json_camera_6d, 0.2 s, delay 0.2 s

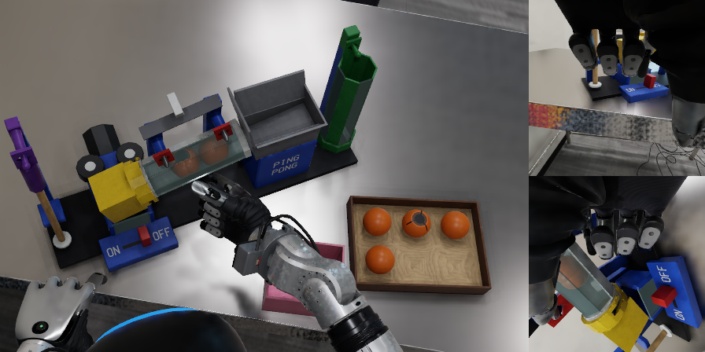R -91 16 848, -76 -59 -27, 18 21 -96, 67, tips 2 -60 140, 1 -152 136, 15 -88 86, 26 -93 78, 38 -100 70. L -205 171 797, 31 33 89, -7 -93 37, 70, tips -4 61 132, -4 155 130, 11 95 81, 26 99 78, 41 103 69. Camera 865, 9 -46 -89
{"right": {"position": [-0.091, 0.016, 0.848], "rotation": [-0.626, 0.778, 0.058, 0.176, 0.214, -0.961], "gripper": 0.067, "thumb": [0.002, -0.060, 0.140], "index": [0.001, -0.152, 0.136], "middle": [0.015, -0.088, 0.086], "ring": [0.026, -0.093, 0.078], "little": [0.038, -0.100, 0.070]}, "left": {"position": [-0.205, 0.171, 0.797], "rotation": [-0.948, 0.176, 0.267, -0.068, -0.927, 0.370], "gripper": 0.070, "thumb": [-0.004, 0.061, 0.132], "index": [-0.004, 0.155, 0.130], "middle": [0.011, 0.095, 0.081], "ring": [0.026, 0.099, 0.078], "little": [0.041, 0.103, 0.069]}}

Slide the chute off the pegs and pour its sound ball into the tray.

{"right": {"position": [-0.097, 0.002, 0.858], "rotation": [-0.631, 0.770, 0.096, 0.200, 0.280, -0.939], "gripper": 0.071, "thumb": [0.002, -0.061, 0.140], "index": [0.001, -0.152, 0.136], "middle": [0.015, -0.088, 0.086], "ring": [0.026, -0.093, 0.078], "little": [0.038, -0.100, 0.070]}, "left": {"position": [-0.208, 0.171, 0.798], "rotation": [-0.950, 0.183, 0.255, -0.080, -0.927, 0.366], "gripper": 0.069, "thumb": [-0.004, 0.061, 0.132], "index": [-0.004, 0.155, 0.130], "middle": [0.011, 0.095, 0.081], "ring": [0.026, 0.099, 0.078], "little": [0.041, 0.103, 0.069]}}
